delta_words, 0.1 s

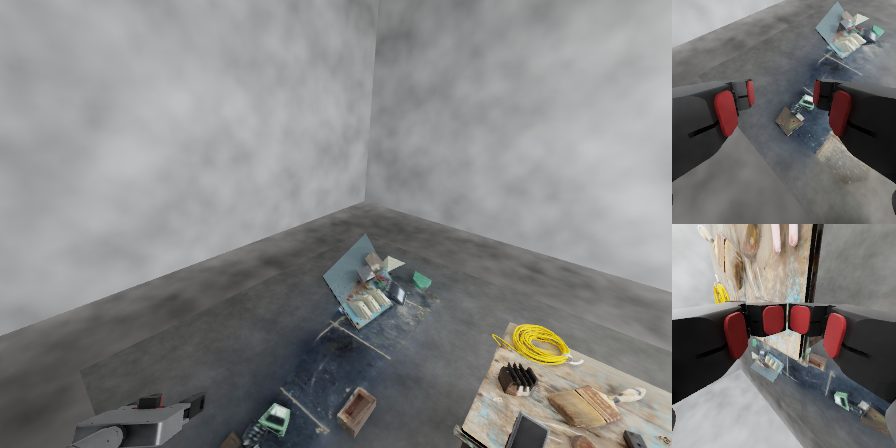R 465 776 436, 48 70 52, -48 71 -52, 2. L -439 832 579, -4 67 74, 100 3 3, 106. Base. Camera 824, 1 40 92, 100 -3 0

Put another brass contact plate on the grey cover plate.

R up 10 close 1 L right 0 tipaway 0 B500500500
